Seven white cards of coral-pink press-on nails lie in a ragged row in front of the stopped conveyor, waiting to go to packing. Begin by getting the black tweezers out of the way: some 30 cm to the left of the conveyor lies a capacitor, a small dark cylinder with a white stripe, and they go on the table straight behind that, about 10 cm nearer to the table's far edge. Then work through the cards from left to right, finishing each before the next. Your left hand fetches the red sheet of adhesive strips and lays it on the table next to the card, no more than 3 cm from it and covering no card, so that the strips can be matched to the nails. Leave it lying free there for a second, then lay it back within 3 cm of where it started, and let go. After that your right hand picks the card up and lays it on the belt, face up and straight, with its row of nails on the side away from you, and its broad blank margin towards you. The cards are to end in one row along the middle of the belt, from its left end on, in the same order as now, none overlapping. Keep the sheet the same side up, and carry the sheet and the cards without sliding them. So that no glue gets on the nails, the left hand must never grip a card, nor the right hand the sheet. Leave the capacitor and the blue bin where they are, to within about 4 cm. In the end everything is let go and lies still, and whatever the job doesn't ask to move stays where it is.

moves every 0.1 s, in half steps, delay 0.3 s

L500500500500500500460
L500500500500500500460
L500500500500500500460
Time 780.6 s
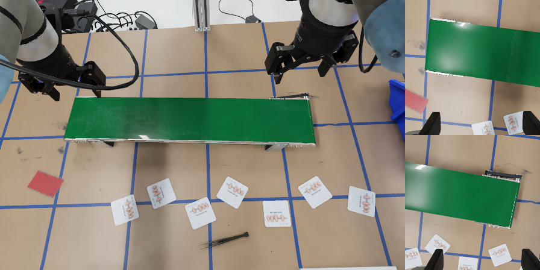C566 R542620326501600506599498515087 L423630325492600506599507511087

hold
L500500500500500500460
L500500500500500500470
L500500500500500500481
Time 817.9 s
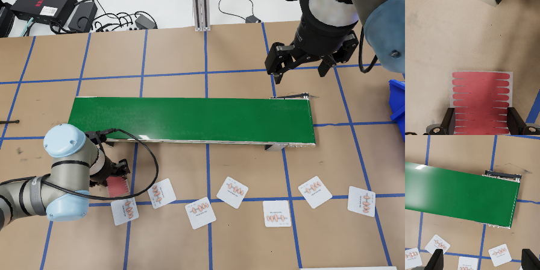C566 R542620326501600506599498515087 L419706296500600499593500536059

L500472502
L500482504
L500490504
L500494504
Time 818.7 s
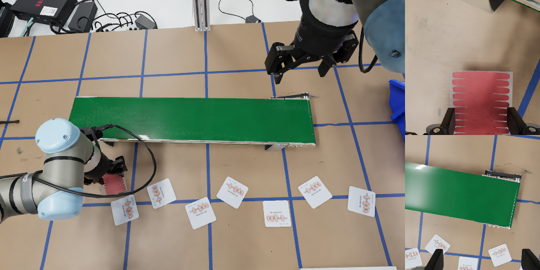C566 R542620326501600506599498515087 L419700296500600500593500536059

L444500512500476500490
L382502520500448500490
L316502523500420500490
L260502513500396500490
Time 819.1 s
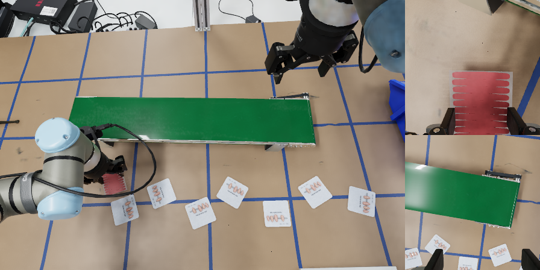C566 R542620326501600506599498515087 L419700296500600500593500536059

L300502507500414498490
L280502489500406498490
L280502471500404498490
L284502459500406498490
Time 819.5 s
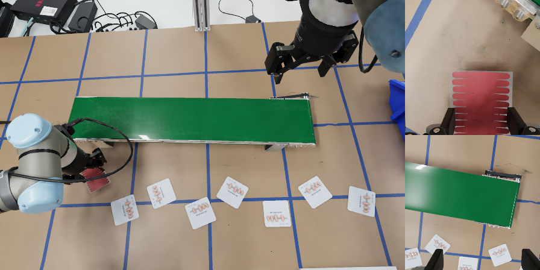C566 R542620326501600506599498515087 L400699299499600500580500561059

L320504459500420500490
L376504466500444500490
L426504476500466500490
L462502488500482500490
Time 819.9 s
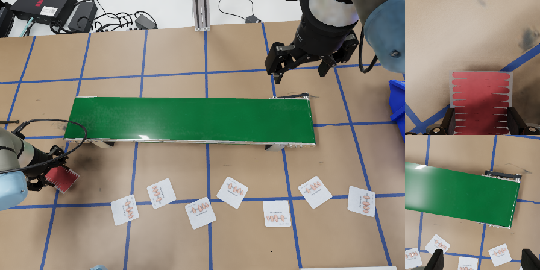C566 R542620326501600506599498515087 L371699296500600500546500589059

L482502494500492498490
L492502496
L496502498
hold
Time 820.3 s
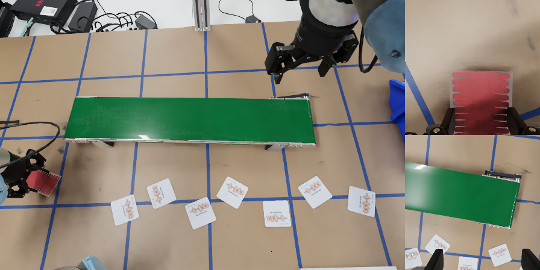C566 R542620326501600506599498515087 L362699294500600500534500594059

hold
hold
L500516500
L500540500
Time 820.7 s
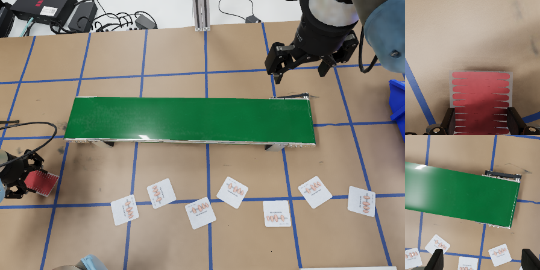C566 R542620326501600506599498515087 L361700293501600500533500594059

L500554500
L502548500
L502534500
L502520500
L502510498
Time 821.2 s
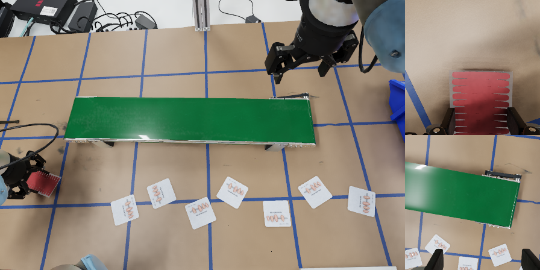C566 R542620326501600506599498515087 L361704294501600500533500594059

L502504498
hold
hold
hold
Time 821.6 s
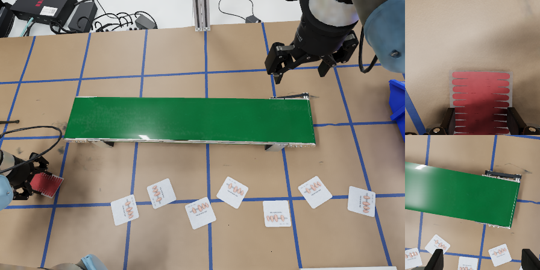C566 R542620326501600506599498515087 L361706294501600500533500594059

L502498500500500502520
L500498500500500502520
L500486500500500502520
L500474502500500500520
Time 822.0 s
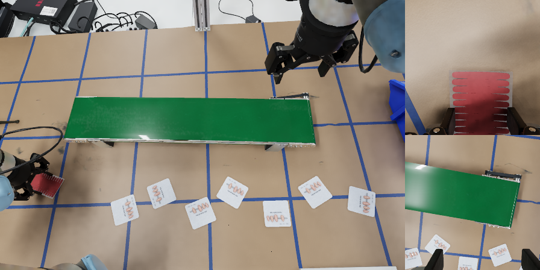C566 R542620326501600506599498515087 L362707293501600500533500594059

L500464500500500500510
L498456502
L498452502
L498462502
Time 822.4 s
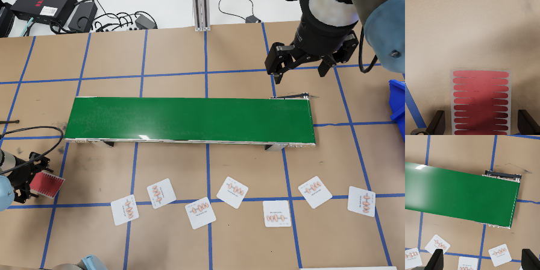C566 R542620326501600506599498515087 L362705293500600500533500594079

L498474502
L498484502
L498492502
L498496502
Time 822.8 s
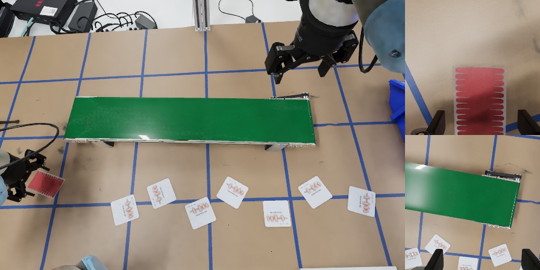C566 R542620326501600506599498515087 L362700293500600500533500594079

hold
hold
hold
hold
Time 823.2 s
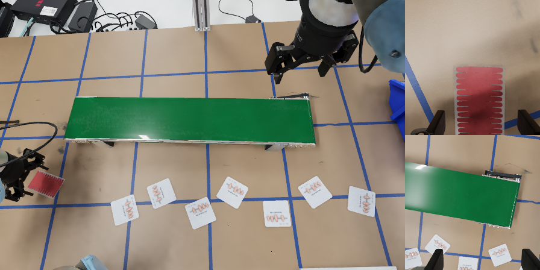C566 R542620326501600506599498515087 L362699293500600500533500594079

L438490504
L324470501
L264462491
L292466489
L350478485
L414488488
L458496492
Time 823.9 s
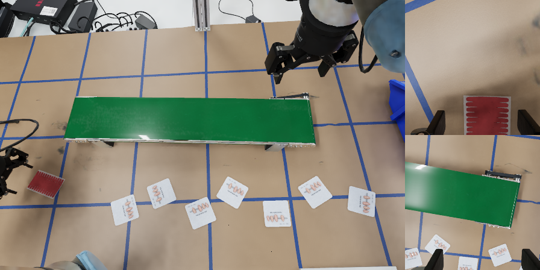C566 R542620326501600506599498515087 L342695294500600500533500594079

L480498496
L492500496
hold
hold
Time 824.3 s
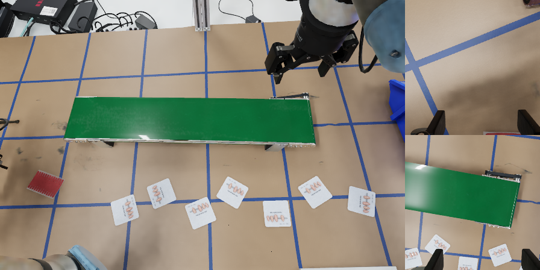C566 R542620326501600506599498515087 L332694293500600500533500594079

hold
hold
hold
hold
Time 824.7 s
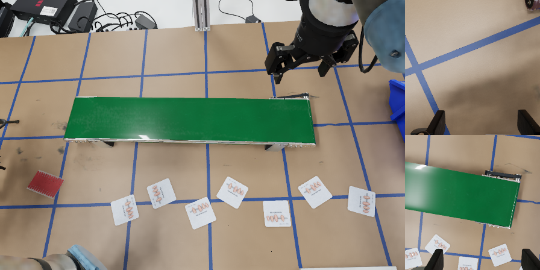C566 R542620326501600506599498515087 L331694292500600500533500594079

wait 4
R484508504
R442532512500496500500
R374570518498494502500
R292616517496490502500
R314604511496492502500
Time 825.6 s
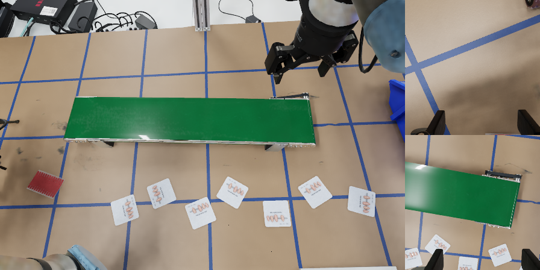C566 R541620326501600506599498515087 L332694292500600500533500594079

R250640491496488502500
R308608487498490502500
R242650453496488502500
R300618457498490502500
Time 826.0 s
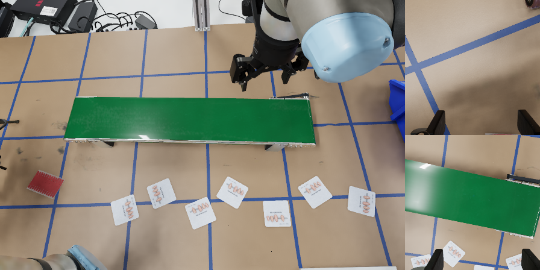C566 R523630328500600505598499518087 L332694292500600500533500594079

R234664413496488500500
R294630425496490500500
R240674371496488500500
R302636393496490500500
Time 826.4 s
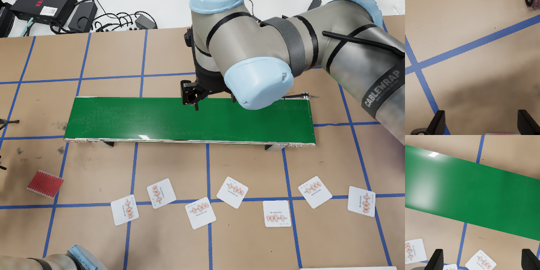C566 R496646325499600504597500522087 L332694292500600500533500594079

R263674339496488500500
R322634369498490500500
R299662323498490500500
R352624360498492500500
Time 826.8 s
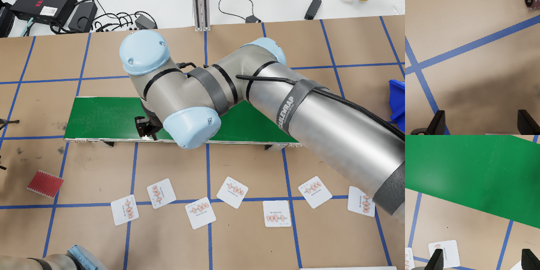C566 R468664313499600502596500527087 L332694292500600500533500594079

R343642329498490498500
R388606368498494498500
R392610356498492498500
R414592378498494500500
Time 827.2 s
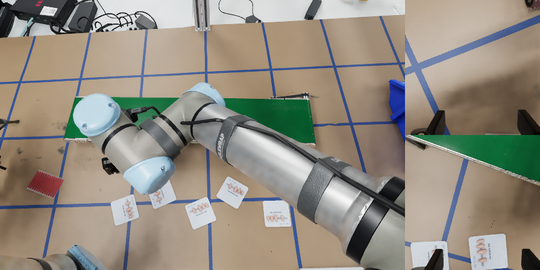C566 R443684292499600501595500531087 L332694292500600500533500594079

R438568410
R460544440
R478524468
R490512484
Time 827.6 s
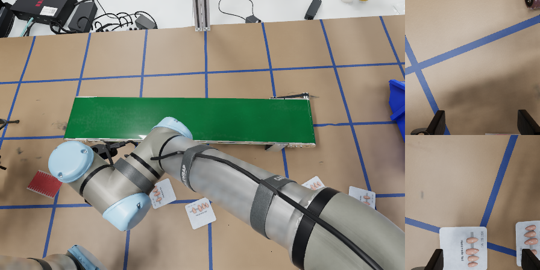C566 R432695278500600500594500534087 L332694292500600500533500594079

R496506494
hold
R504498504
R504496506
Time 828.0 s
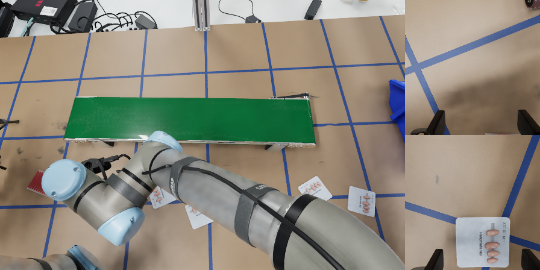C566 R428699272500600500594501535087 L332694292500600500533500594079

R504496506
R504496506
R504496504
R502496502
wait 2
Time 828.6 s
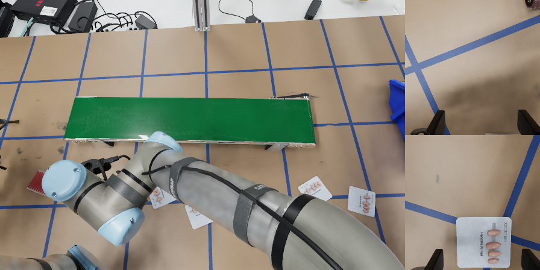C566 R428700272500600499594500535087 L332694292500600500533500594079

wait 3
R500520498
R504554498
R506574496
R508568496
R506550498
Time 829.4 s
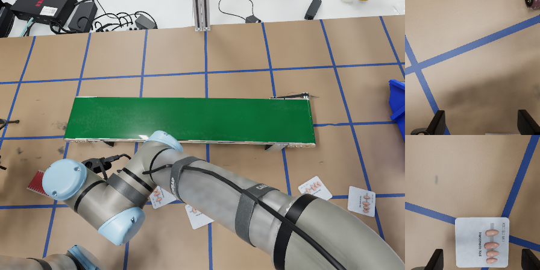C566 R429700272499600500594501534087 L332694292500600500533500594079

R504530498
R502516500
R502510500
R502506500
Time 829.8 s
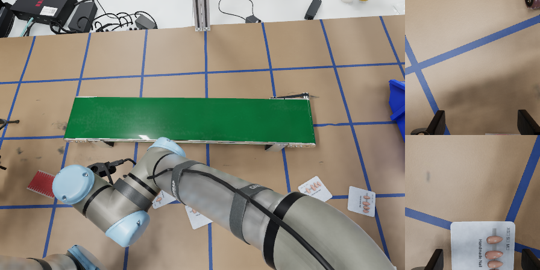C566 R429707272499600500594501535087 L332694292500600500533500594079

R502504500
hold
hold
hold
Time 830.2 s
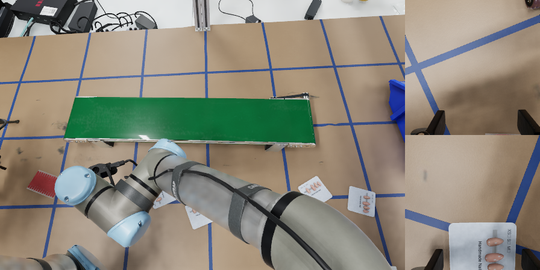C566 R429708272500600500594501535087 L332694292500600500533500594079

hold
R498500500500500500476
R498500500500500500476
R498500500500500500476
hold
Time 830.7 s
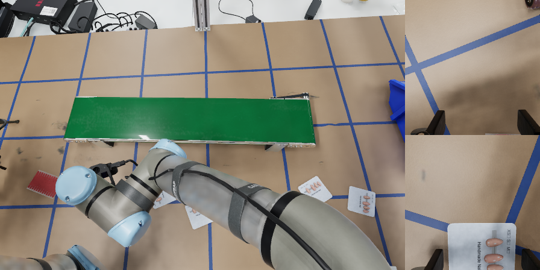C566 R430708272500600500594500534087 L332694292500600500533500594079

R498498500500500500489
R500500500500500500491
R500500500500500500491
R500500500500500500491
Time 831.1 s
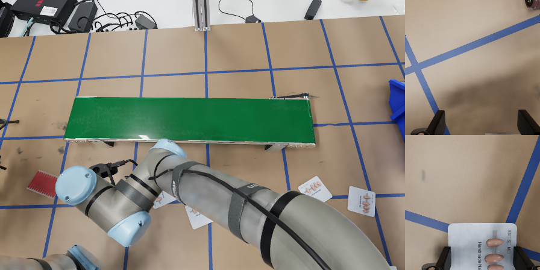C566 R430708272500600500594500534072 L332694292500600500533500594079

R500488500
R500476500
R500464500
R500454500
R500448500
R500460500
R500470500
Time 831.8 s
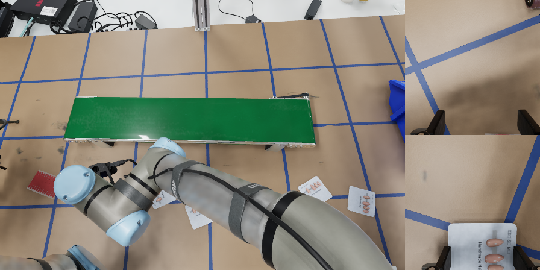C566 R430707272500600499594500534072 L332694292500600500533500594079

R498482500
R498488500
R498492500
R500494500
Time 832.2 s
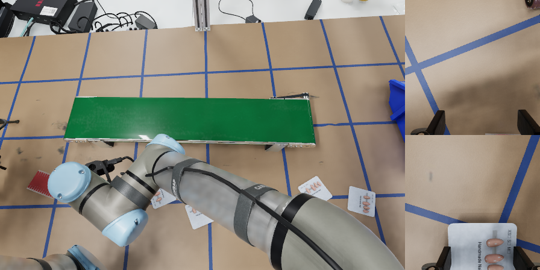C566 R430702272500600499594500534072 L332694292500600500533500594079

hold
hold
hold
hold
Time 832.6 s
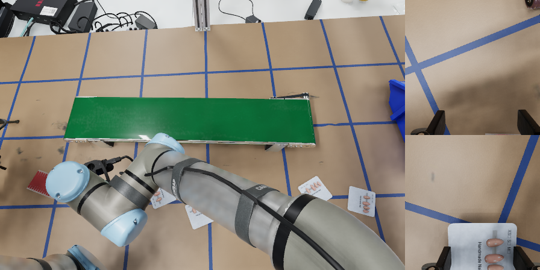C566 R429701272500600499594500534072 L332694292500600500533500594079

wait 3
R496500504
R486496516502494500490
R472490532502486502490
R454484554504476504490
R438476576504466506490
R424466596506456506490
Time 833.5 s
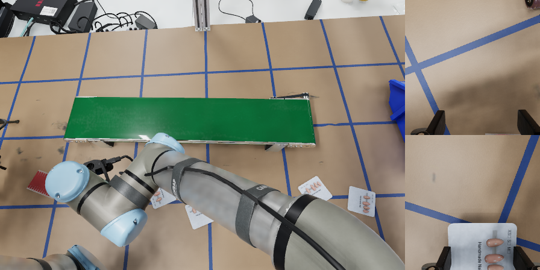C566 R429700273499600500593501536072 L332694292500600500533500594079

R414460614508446508490
R406452628508438508490
R404448640510432510490
R404444648512428510490
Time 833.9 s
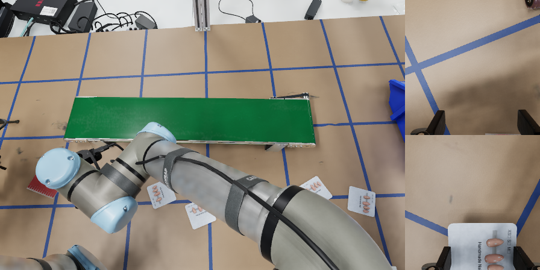C566 R422697280497600501588502547072 L332694292500600500533500594079

R409440652514426510490
R415440652516424508490
R423438650518424508490
R432440644520424506490
